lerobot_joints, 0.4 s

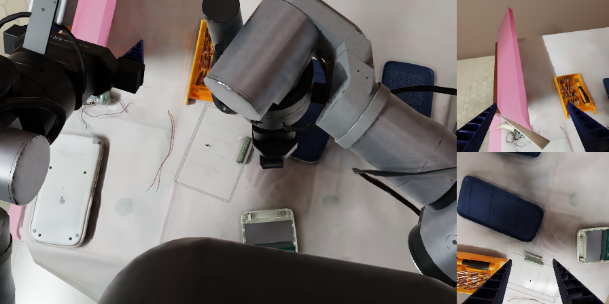R joints -67 -17 50 -81 -49 104 54, 375 -24 81, 5 -16 -99, -98 -17 -2, 61. L joints -8 8 8 -137 15 83 93, 441 219 188, 80 -13 -58, -16 -99 0, 103. Camera 127 1 852, 27 4 -96, 16 -99 0
{"right_j1.pos": -67.1, "right_j2.pos": -16.9, "right_j3.pos": 49.6, "right_j4.pos": -80.9, "right_j5.pos": -48.9, "right_j6.pos": 104.2, "right_j7.pos": 54.5, "right_grip.pos": 59, "left_j1.pos": -8.0, "left_j2.pos": 8.5, "left_j3.pos": 7.7, "left_j4.pos": -136.8, "left_j5.pos": 15.1, "left_j6.pos": 82.6, "left_j7.pos": 93.2, "left_grip.pos": 100}

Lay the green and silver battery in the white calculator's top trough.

{"right_j1.pos": -70.4, "right_j2.pos": -15.2, "right_j3.pos": 53.4, "right_j4.pos": -74.8, "right_j5.pos": -53.4, "right_j6.pos": 99.4, "right_j7.pos": 66.2, "right_grip.pos": 58, "left_j1.pos": -8.0, "left_j2.pos": 8.5, "left_j3.pos": 7.7, "left_j4.pos": -136.8, "left_j5.pos": 15.1, "left_j6.pos": 82.6, "left_j7.pos": 93.2, "left_grip.pos": 100}
